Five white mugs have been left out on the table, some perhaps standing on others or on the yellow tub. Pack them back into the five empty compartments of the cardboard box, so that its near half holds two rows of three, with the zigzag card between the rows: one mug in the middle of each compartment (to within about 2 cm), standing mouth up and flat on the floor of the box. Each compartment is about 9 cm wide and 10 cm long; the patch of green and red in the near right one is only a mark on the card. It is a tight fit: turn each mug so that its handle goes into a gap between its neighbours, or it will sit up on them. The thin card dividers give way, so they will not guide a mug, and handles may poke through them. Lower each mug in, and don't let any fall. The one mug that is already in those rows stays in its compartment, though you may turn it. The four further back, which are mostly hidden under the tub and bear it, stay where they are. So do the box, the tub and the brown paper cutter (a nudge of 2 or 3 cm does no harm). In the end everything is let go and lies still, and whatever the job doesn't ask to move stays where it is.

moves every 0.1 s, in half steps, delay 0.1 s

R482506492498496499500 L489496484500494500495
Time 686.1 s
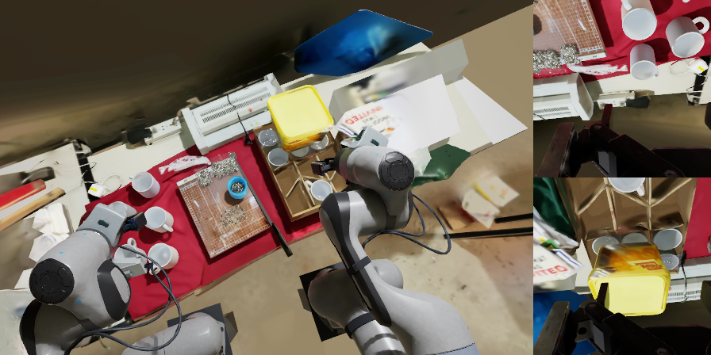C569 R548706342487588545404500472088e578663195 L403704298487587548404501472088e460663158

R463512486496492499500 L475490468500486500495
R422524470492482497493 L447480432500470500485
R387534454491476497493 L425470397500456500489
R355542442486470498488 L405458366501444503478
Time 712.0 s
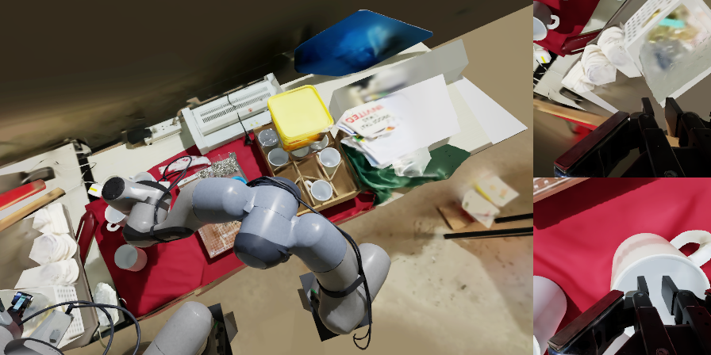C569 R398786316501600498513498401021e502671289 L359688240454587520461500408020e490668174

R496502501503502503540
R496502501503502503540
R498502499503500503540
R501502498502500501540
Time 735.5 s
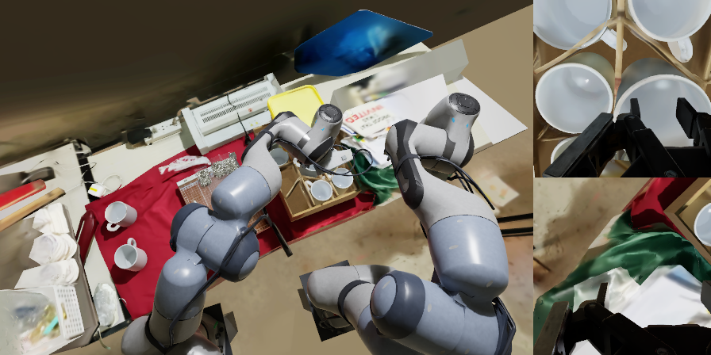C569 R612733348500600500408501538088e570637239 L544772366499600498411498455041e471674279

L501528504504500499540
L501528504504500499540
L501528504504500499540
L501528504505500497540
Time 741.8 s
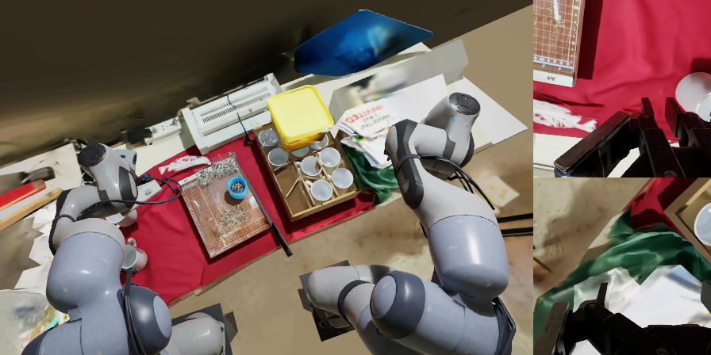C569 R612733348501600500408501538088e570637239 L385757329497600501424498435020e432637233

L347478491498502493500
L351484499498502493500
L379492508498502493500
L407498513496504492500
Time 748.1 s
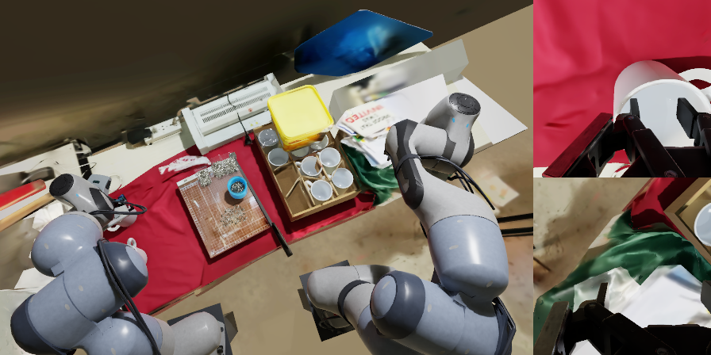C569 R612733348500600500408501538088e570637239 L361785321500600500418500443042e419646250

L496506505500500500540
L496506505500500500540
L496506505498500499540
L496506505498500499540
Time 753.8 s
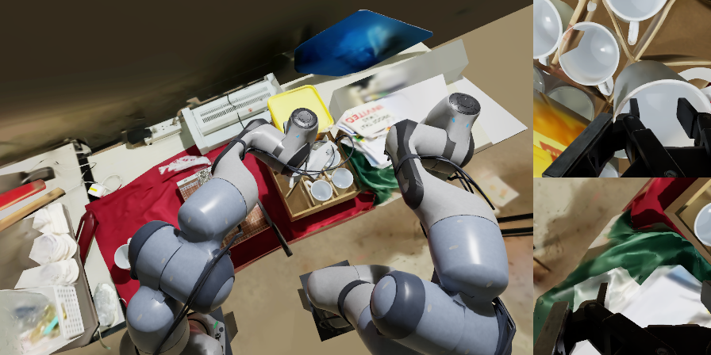C569 R612733348500600500408501538088e570637239 L525758356501600501442501419043e459653264

L492512493497500501540
L497510497498500499540
L500504500500500500540
L504500501501500498540
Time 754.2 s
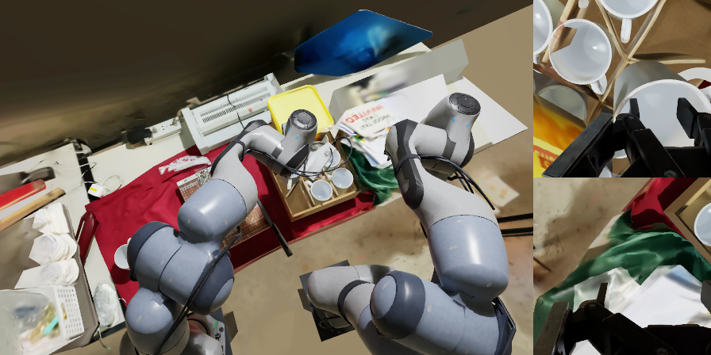C569 R612733348500600500408501538088e570637239 L524759354499600499442499419043e458653263

L505498504501500498540
L505498504501500498540
L508502507501502498540
L511504512501502498540
L514508515501504498540
L516510516501504498540
L516516516501504498540
L516522516501504498540
L516526516501504498540
L516530514501504498540
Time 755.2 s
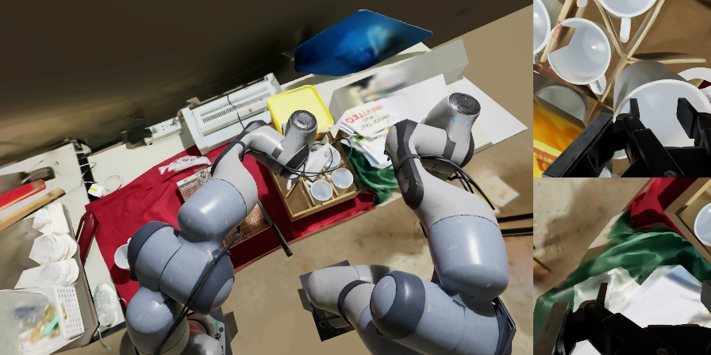C569 R612733348500600500408501538088e570637239 L524760355499600499441499419043e459653264

L516532514501502496540
L516532514501502496540
L513530513501502498540
L509528511501502498540
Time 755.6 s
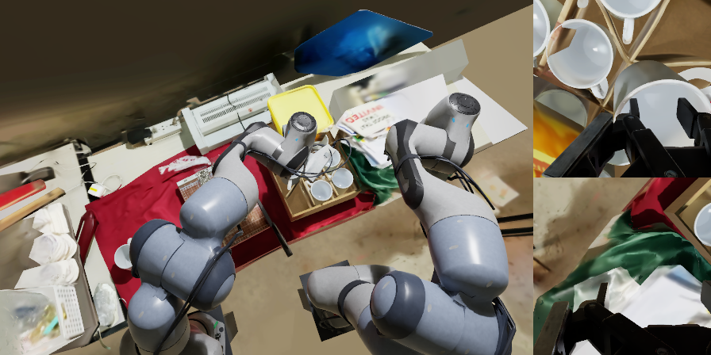C569 R612733348500600500408501538088e570637239 L524764355500600499441499419043e459654265

L507528511501502498540
L507528511501502498540
L505530510501502498540
L503532509501502498540
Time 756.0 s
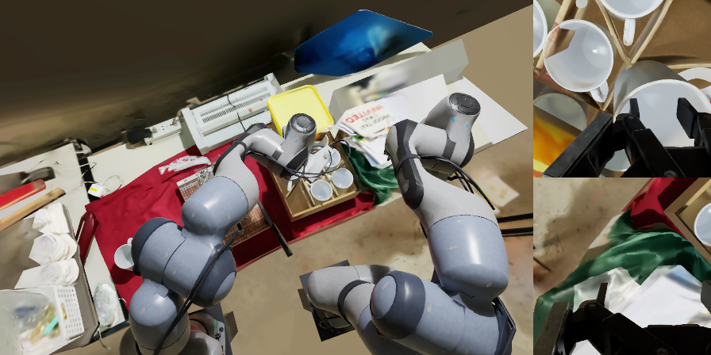C569 R612733348500600500408501538088e570637239 L525766355500600499441499419043e459655266

L501532509503502499540
L501534509503502499540
L501532509502502501540
L502526507500502500540
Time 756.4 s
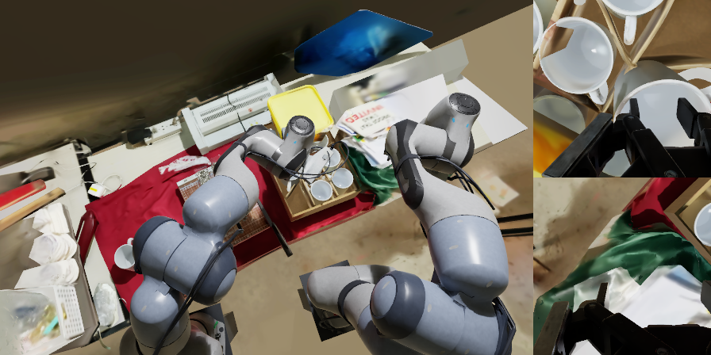C569 R612733348500600500408501538088e570637239 L524769356500600499441499419043e459656267

L502526507500500500540
L504528508501500498540
L503530509503500499540
L504532508503502499540
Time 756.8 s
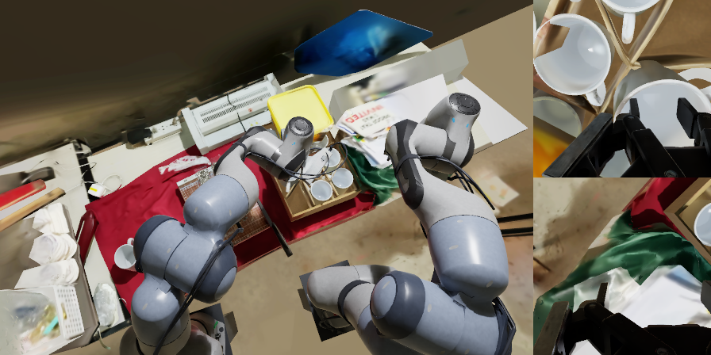C569 R612733348500600500408500538088e570637239 L523771356500600499441499419043e459657268

L502534507503502499540
L503532505501502498540
L502532507500500500540
L502532507500502500540
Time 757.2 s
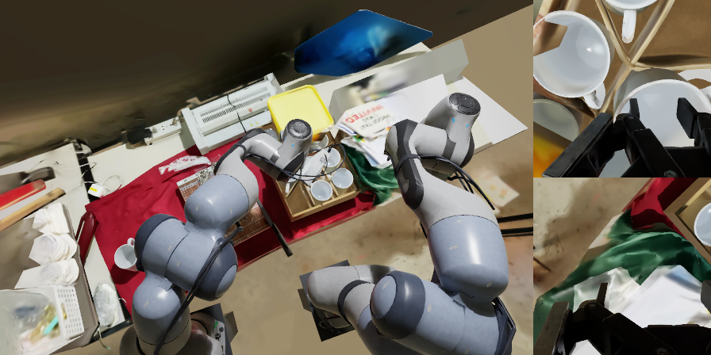C569 R612733348500600500408500538088e570637239 L523774356500600499441499419043e459657269

L502528507503502499540
L506528508503502499540
L506528506503502499540
L504530506502502501540
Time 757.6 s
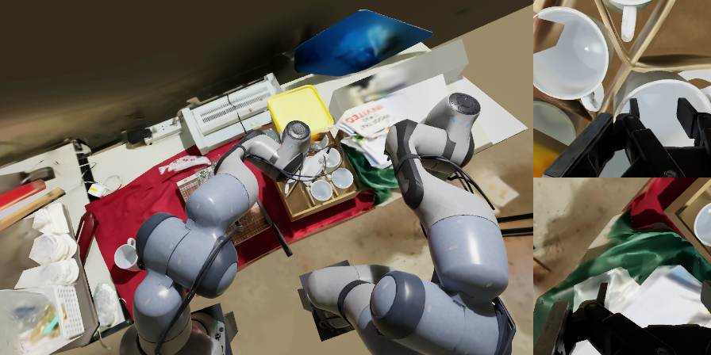C569 R612733348500600500408500538088e570637239 L523777356500600499441499419043e460658270

L504532506502500501540
L504534506500500500540
L507534504501500498540
L506534506501500498540
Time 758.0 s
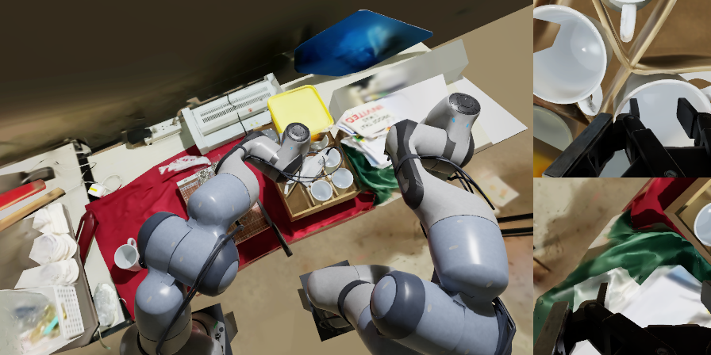C569 R612733348500600500408500538088e570637239 L522779356500600499441499420043e460659271

L506532506503500499540
L504532506502500501540
L505532504502500501540
L507530504502500501540
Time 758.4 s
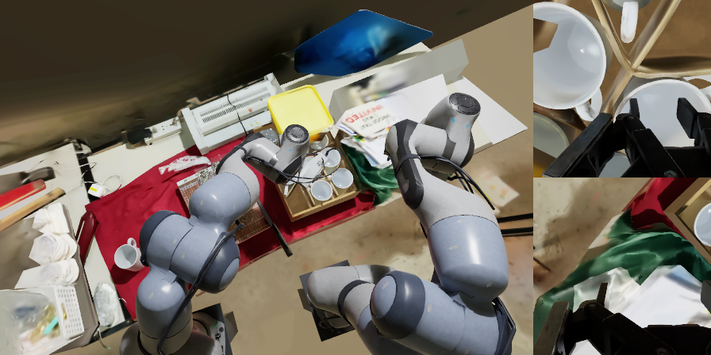C569 R612733348500600500408500538088e570637239 L522782356500600499440499420043e460660272

L507524504503500499540
L507518504503500499540
L504514506502500501477
L503512505502500501477
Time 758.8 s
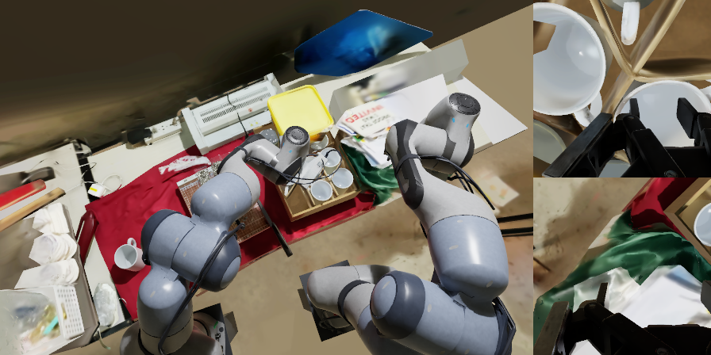C569 R612733348500600500408500538088e570637239 L523784356500600499440499420043e461661273

L503512503502500501477
L505512504
L503512503
L501512503500500500487
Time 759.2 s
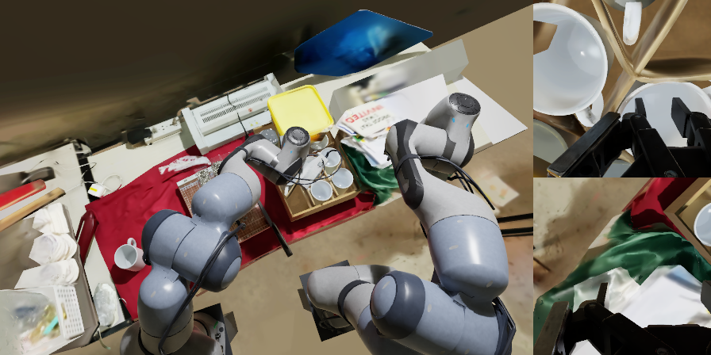C569 R612733348500600500408500538088e570637239 L523784357500600500440500420019e461661273

L500512500
L500508500
L500500500
L500500500
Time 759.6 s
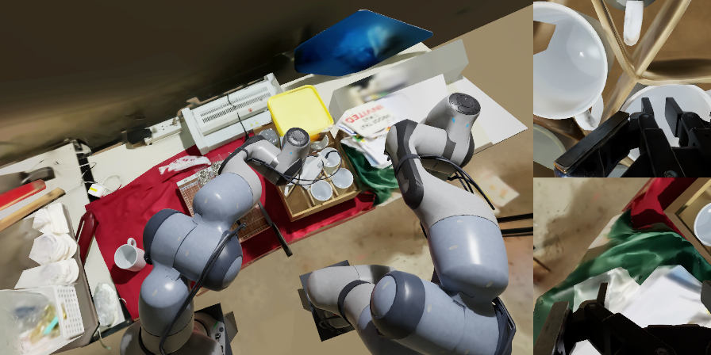C569 R612733348500600500408500538088e570637239 L523786356500600500440500420020e461662273

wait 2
L500478500
L500458500
L496426499
L492398491
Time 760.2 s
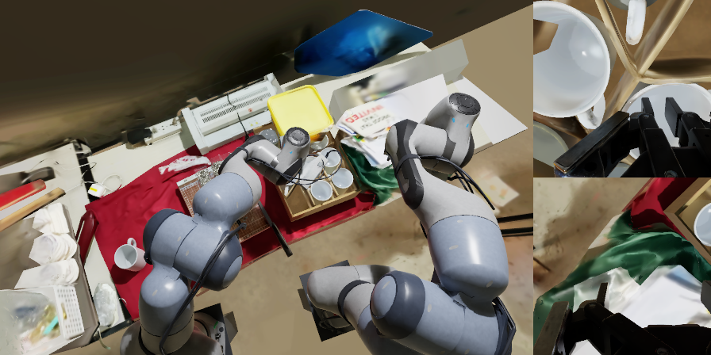C569 R612733348500600500408500538088e570637239 L524784358500600501440501420020e461661272

L470398471497504501500
L450410454496504501500
L412436422494506498500
L378458398491508497500
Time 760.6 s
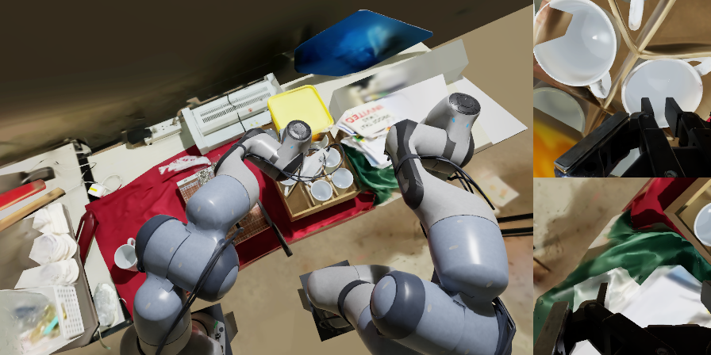C569 R612733348500600500408500538088e570637239 L519771358498600504440502420020e458655266

L352470381491510497500
L338470377493510496500
L337468376497510495500
L337466376499510496500
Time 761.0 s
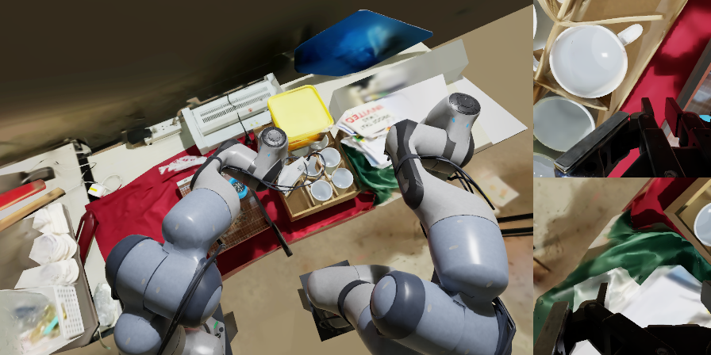C569 R612733348500600500408500538088e570637239 L498769345498600500438499422020e451645253

L337466381499510496500
L337466387499508496500
L337468395501508496500
L337468400501508496500
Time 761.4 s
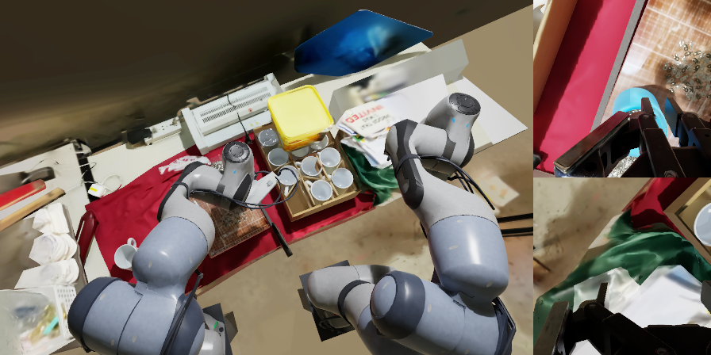C569 R612733348500600500408500538088e570637239 L473765332498600499435498424020e446638236

L340470403501510496500
L342472405502510494500
L344472406502510494500
L346472405502508494500
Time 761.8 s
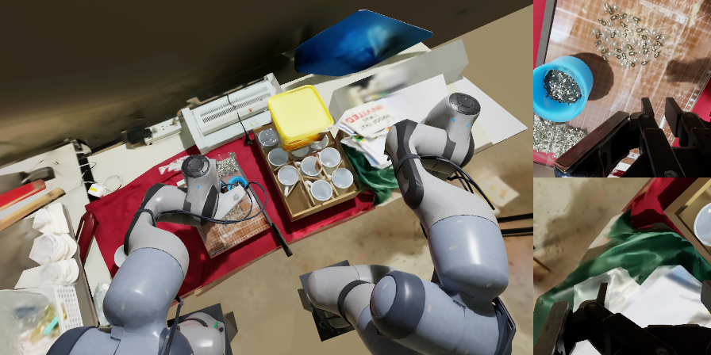C569 R612733348500600500408500538088e570637239 L448763322497600499433498426020e443636221

L348472405502508494500
L351470404500510494500
L349470404499510496500
L348470405499512497500
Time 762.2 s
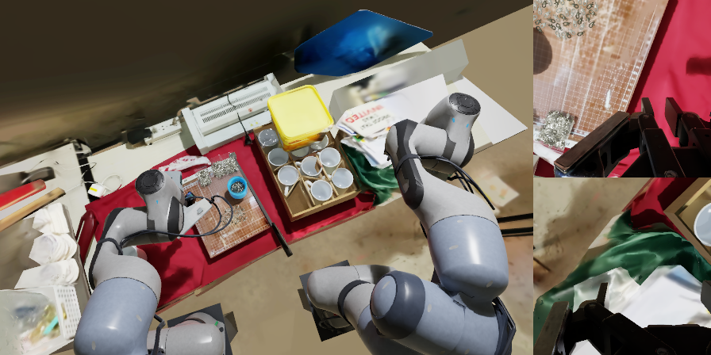C569 R612733348500600500408500538088e570637239 L423760311500600500431500427020e442636210

L348472405500512500500
L349472408500512500500
L351474409499512497500
L353474409499512497500
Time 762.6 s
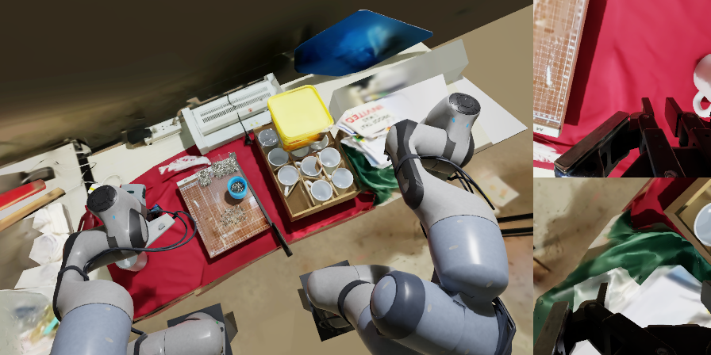C569 R612733348500600500408500538088e570637239 L398757300499600501429500430020e441637203

L358472415499512497500
L361470423499512497500
L392472439497510497500
L417478451497510497500
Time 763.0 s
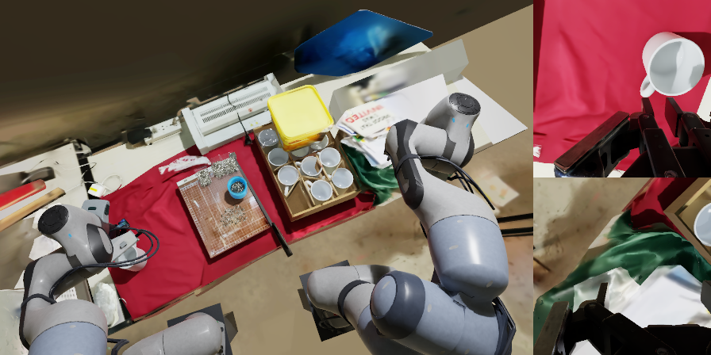C569 R612733348500600500408500538088e570637239 L376754289499600502427501431020e440637201

L455488470494510498500
L480494485494508498500
L497498491494508498500
L501498492495508496500
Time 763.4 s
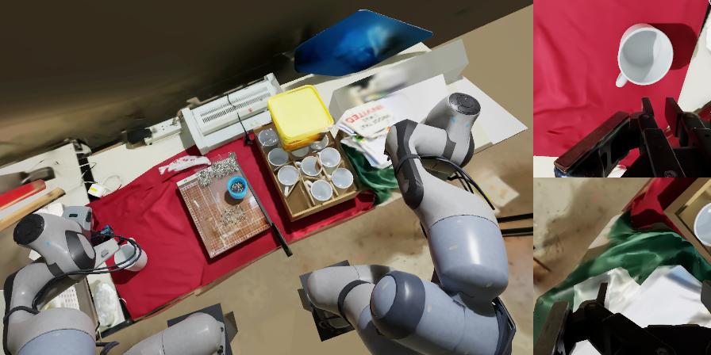C569 R612733348500600500408500538088e570637239 L371753286499600502427501432020e439637200

L501498492495508496500
L501496492495508496500
L500496494497506497500
L501496496
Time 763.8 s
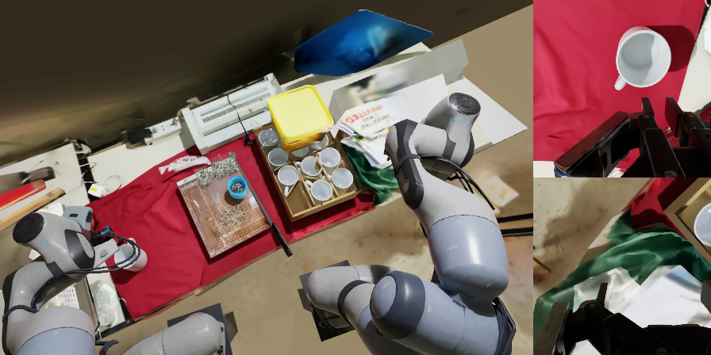C569 R612733348500600500408500538088e570637239 L371753286500600500425500434020e439637201

hold
hold
hold
hold
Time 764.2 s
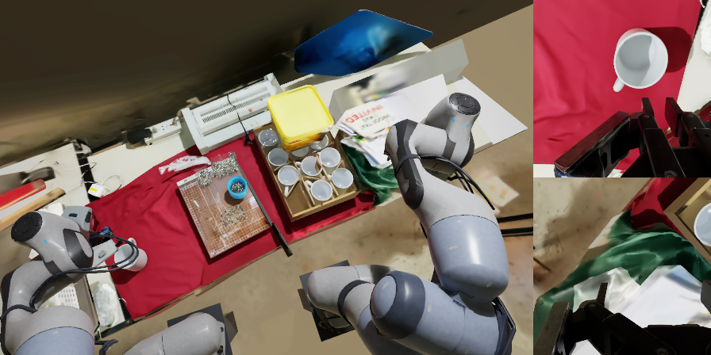C569 R612733348500600500408500538088e570637239 L370752285500600499424499435020e439637201

L503502503
L503502503
L503502503
hold
hold
